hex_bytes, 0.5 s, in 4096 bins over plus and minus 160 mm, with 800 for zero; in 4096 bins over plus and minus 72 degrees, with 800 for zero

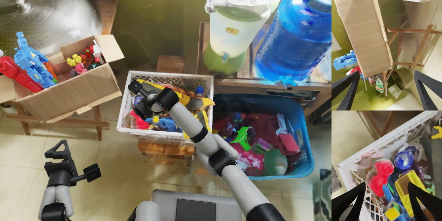R -156 881 415, -52 82 23, 59 14 80, 70. L -357 703 179, -18 47 87, -6 87 -48, 89. Camera 1388, -6 91 41, 100 6 0

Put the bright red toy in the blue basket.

7E978687C80D7FF82835380080080080080080002C
